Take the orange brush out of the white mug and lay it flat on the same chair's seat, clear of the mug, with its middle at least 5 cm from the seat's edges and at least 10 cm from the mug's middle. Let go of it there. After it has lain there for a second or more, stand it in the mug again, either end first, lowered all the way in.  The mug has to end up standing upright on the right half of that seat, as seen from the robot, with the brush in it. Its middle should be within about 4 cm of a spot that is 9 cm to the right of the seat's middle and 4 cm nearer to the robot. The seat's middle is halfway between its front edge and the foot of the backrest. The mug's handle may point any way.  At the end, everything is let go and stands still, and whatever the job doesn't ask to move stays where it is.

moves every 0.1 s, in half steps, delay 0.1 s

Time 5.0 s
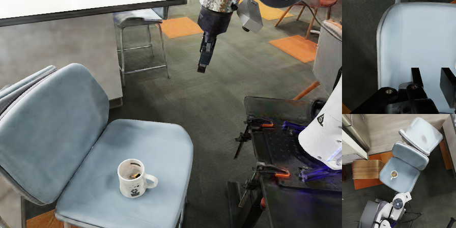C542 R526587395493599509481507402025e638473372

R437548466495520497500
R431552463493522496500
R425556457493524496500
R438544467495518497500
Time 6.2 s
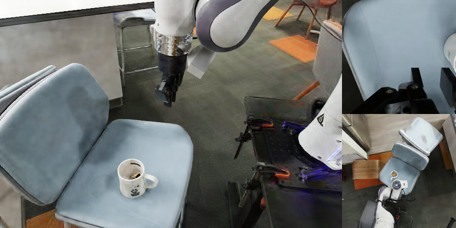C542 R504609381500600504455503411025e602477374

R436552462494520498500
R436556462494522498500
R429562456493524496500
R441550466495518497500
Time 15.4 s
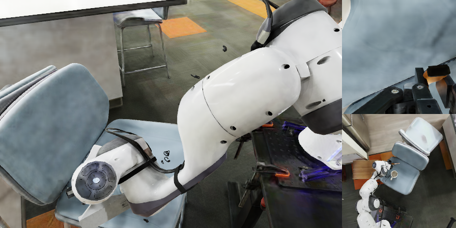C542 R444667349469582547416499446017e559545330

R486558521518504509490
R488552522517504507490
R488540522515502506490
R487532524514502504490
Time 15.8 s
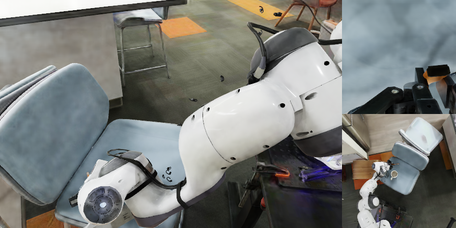C542 R444676349466578552415499447017e559555328

R489524524512502503490
R489520524510502503490
R492516523508502500490
R493516525508502500490
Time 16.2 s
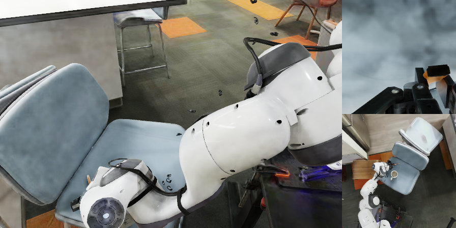C542 R443680349465576554415499447017e560561329

R493516525506502500490
R493516525506502500490
R493512527506502500490
R493506527506502500490
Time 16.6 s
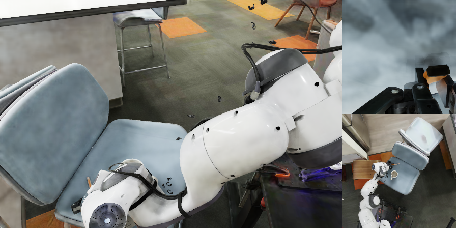C542 R443683348464576555416499446017e560564329

R492502529504504499490
R492500529e486500523
R494498529
R495500528
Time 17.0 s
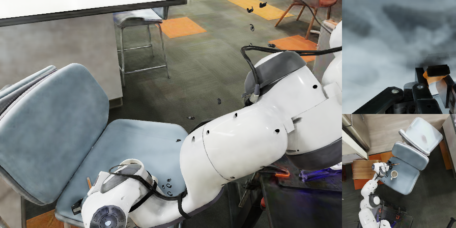C542 R443683349464575556416499446017e560565329

R497502520
R499502510
hold
R503500497
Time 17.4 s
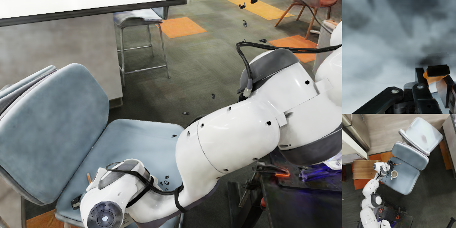C542 R442683352465574557415500448017e558565332

R505500495
R505498495
R504498499
R504496501
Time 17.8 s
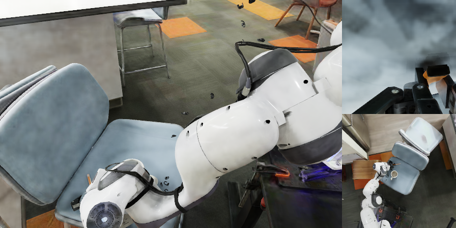C542 R442684352465575557415500448017e558566332

R504496501
R504496501
R504496501
R504496501
R504496501502500501519
R504496501502500501519
R504498501502500501519
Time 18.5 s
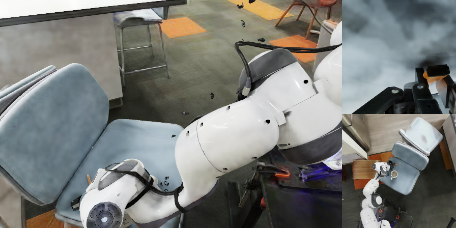C542 R442684351465575557415500448021e558565332

R504498501502500501510
hold
R499498504
R497496503
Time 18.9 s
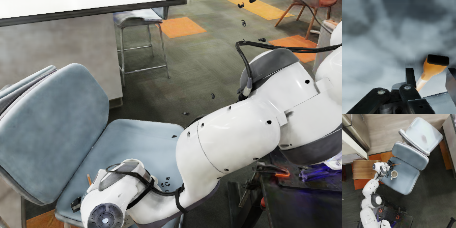C542 R443684351465575557415500448036e558565332

R497498503
hold
hold
hold
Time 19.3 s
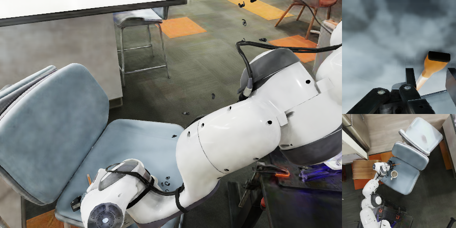C542 R442683352465574557415500448036e558564331

R504474499493500496500
R510448501488500493500
R522424502473502485500
R535410499461502477500
R551410495450504472500
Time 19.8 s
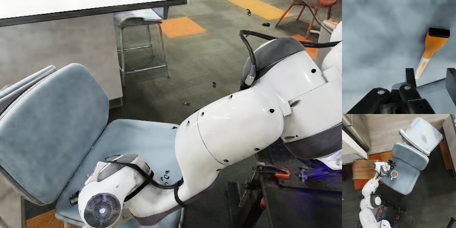C542 R443677353467577555414500449036e558557332

R557410495442504468500
R566418493440504467500
R570424494440502469500
R574438495445502473500
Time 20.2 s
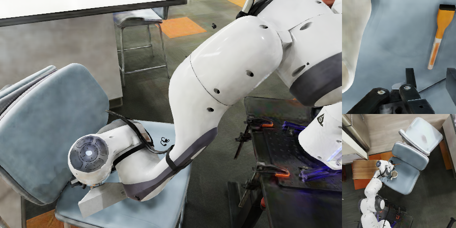C542 R449665354481591537412501453036e555536341

R571450496452500477500
R565462497460500481500
R549474494471500486500
R540480496474502489500
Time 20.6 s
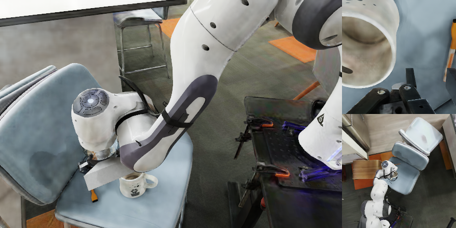C542 R458658355491598518411500454036e556522353

R534484497478502490500
R529486500480502490500
R522486502482502491500
R520484503481502493500
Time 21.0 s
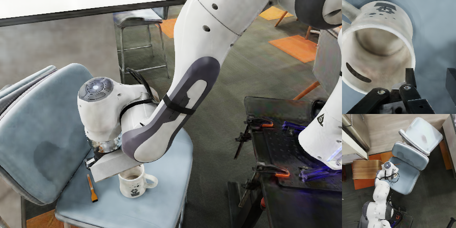C542 R463656354496599511411501454036e557518358

R517484505481502493500
R515484504481502495500
R511486505483502495500
R505488503486500496500
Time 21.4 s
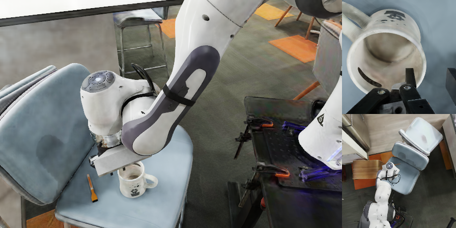C542 R466656355499600505411502455036e557516361

R501490502490500497500
R498490499492500500500
R496492499492502500500
R494492500492502500500
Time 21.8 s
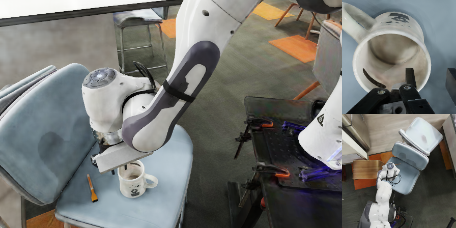C542 R467655355500600504411502455036e558515363

R493490502492502500500
R493492504494500500500
R495494505
R498498501
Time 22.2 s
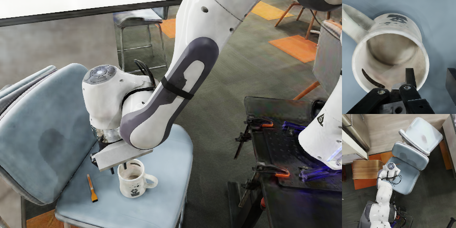C542 R467654355500600501411501455036e558514363

hold
R499502496
hold
hold
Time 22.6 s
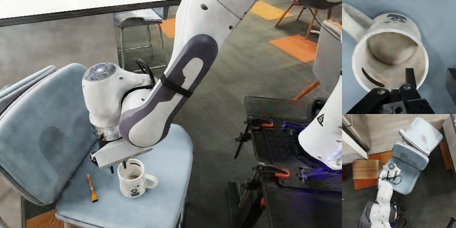C542 R467654355500600500411500455036e558514364

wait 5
R498522501
R498538501
R498550501
R493548502
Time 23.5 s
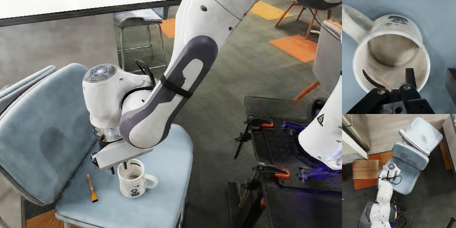C542 R468655355501600500411501455036e557515364

R487546501
R481542501
R481538501
R481536501
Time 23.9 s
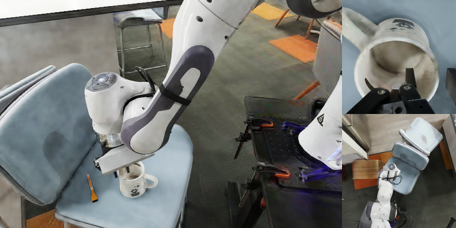C542 R469660355503600500411502455036e556518364

R481534501
R481534501
R481534501
R483530502
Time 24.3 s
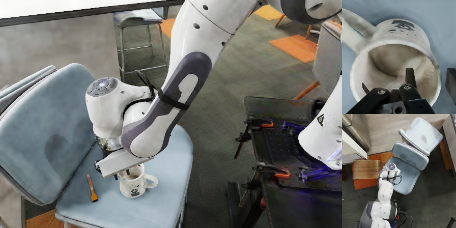C542 R469663355503600500411502455036e555520364

R483524502
R483518502
R483514502
R483512502
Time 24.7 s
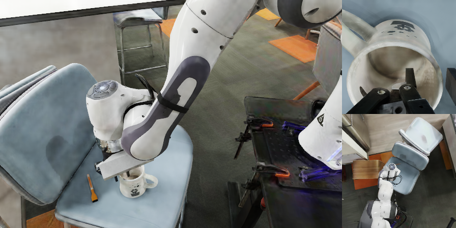C542 R468665355502600500411502455036e554522364

R487512501
R491510502
R495506503
hold
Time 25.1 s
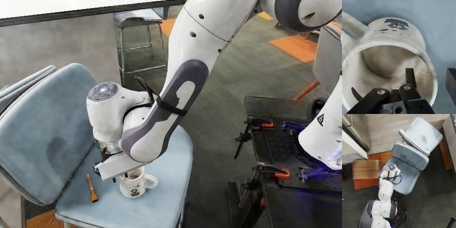C542 R467667355500600500411500455036e553523364

hold
hold
hold
hold
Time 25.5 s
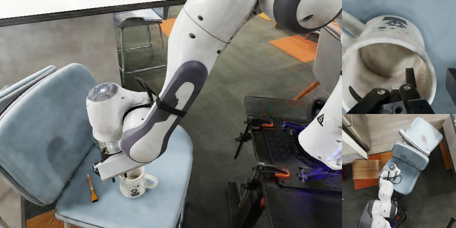C542 R466667355500600500411500455036e553523364

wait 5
R502498499500500500464
R502498499500500500464
R502498499500500500468
R502498499500500500478
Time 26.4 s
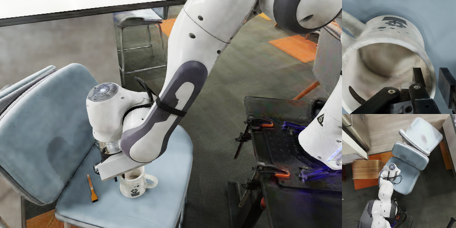C542 R466667355500600500411500455017e553523364

R502498499500500500488
R502498499500500500492
R502498499500500500493
R502498499500500500493
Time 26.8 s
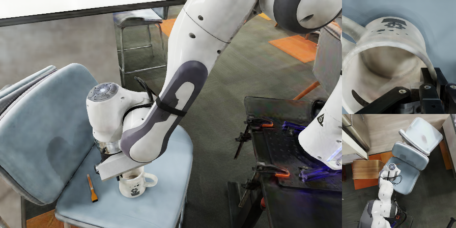C542 R466667355500600500411500455007e553523364

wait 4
R507474519500498500493
R515448537500494500493
R522448566500488500493
R526452588500484500493
R530462603498482499493
R524472581498486499493
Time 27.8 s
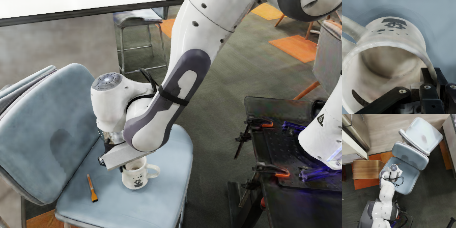C542 R469663363500600501413501451007e555519367

R525480577498486499493
R524482573498484501493
R524484575499482502493
R517484560499484502493
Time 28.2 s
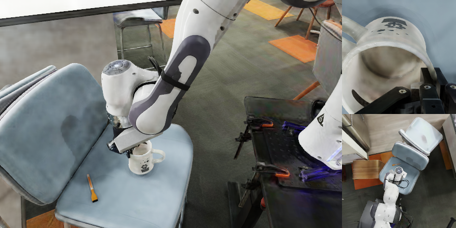C542 R473662376501600501416501446007e556516373

R516488556499484502493
R512490549498484501493
R511494544498486501493
R508494541499486502493
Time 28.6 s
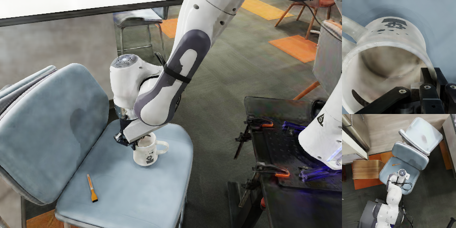C542 R476663384501600501419501442007e557515377

R502492530499488504493
R497496518499490504493
R495500509499492502493
R494504507499492502493
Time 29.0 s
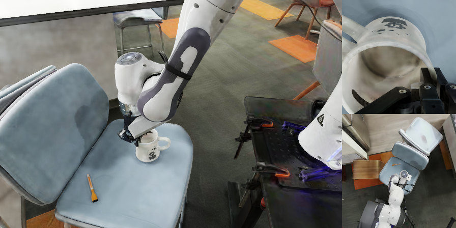C542 R478664389501600500421501439007e557515380

R492510506499492502493
R489514510499492502493
R489518511499492502493
R487516511499494504493
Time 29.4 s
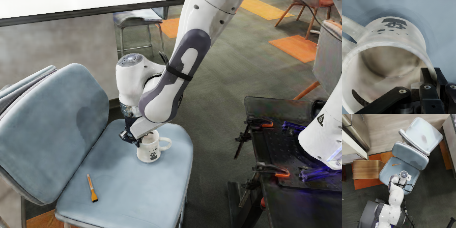C542 R479665389501600501421501438007e557516380

R487514511499494504493
R487512511499494502493
R487510511499494502493
R487510511
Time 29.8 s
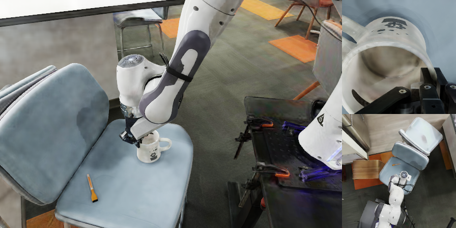C542 R479666389501600501422501438007e557516380

R485508510
R485508510
R485508510
R485508508
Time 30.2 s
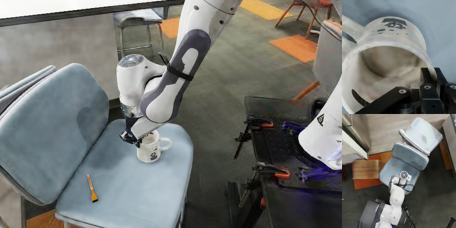C542 R479666389501600500423501437007e557516382

R488508507
R488508507
R488508507
R488508507
R488508507
R488508507
R488508507
R488508507
R488508507
R490508506
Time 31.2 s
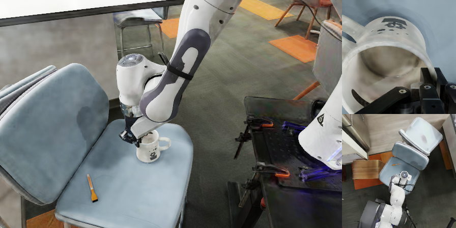C542 R478666389501600500423500436007e557516382

R495510503
R500508500
R500508500
R502508501
R502508501
R502508501
R502508501
R502508501
R502508501
R502508501
R502508499
R502508499500500500529
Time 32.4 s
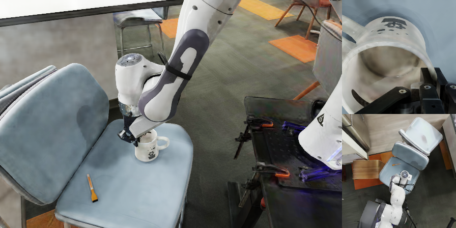C542 R477666390500600500423500436007e557517383

R502508501500500500529
R502508499500500500527
R505502497501502498518
R505494495501502498508
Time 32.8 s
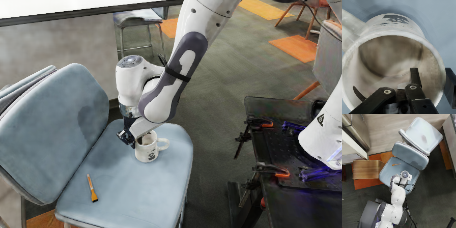C542 R476668391500600500424500436032e556518383

R503490495
R504488493
R506490493
R506490493
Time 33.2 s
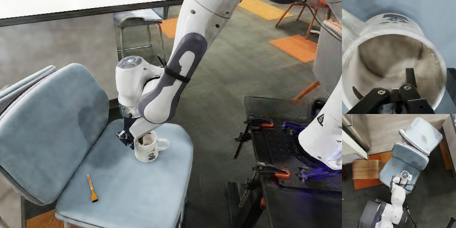C542 R476668391500600500424500436036e556519383

R507490496
R507490498
R508492500
R508460500
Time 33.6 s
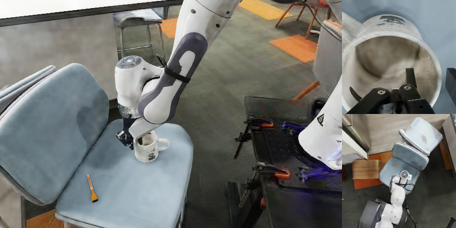C542 R476668390500600500423500436036e556518383

R508428500
R490430475507504504500
R476442450512508507500
R467466429516508510500
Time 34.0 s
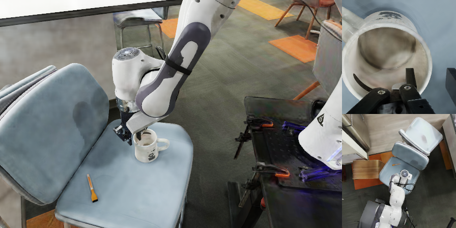C542 R474660389499600501422500437036e558514380

R460496419520508511500
R455514422522508512500
R442524429523508514500
R445528452517506513500
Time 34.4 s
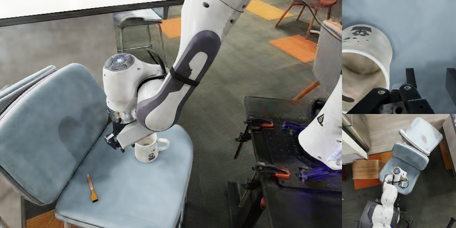C542 R470656376495599510419502442036e559512368

R438538454517506515500
R431546455519508515500
R425550447522508518500
R434546451519504515500
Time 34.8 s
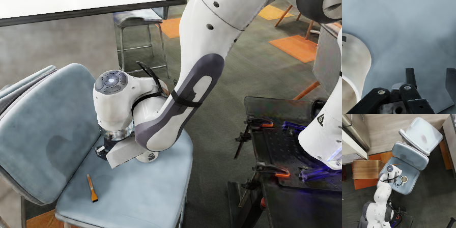C542 R464657367491598519416503446036e558516357

R434552445519504515500
R432556445519506513500
R431560448521506514500
R438556454520504511500
